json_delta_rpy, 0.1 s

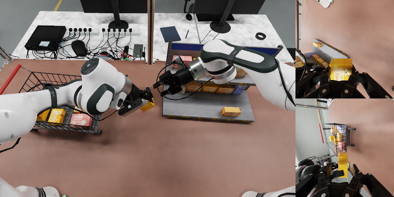R 461 -33 351, -24 83 -50, -4 -53 -85, 68. L 401 24 324, 13 -48 -87, -24 83 -50, 58. Camera -6 10 1011, 54 1 -84, 2 -100 0

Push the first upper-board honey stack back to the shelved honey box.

{"right": {"position": {"x": -0.1, "y": 0.7, "z": -0.5}}, "left": {"grip": 0.20}}
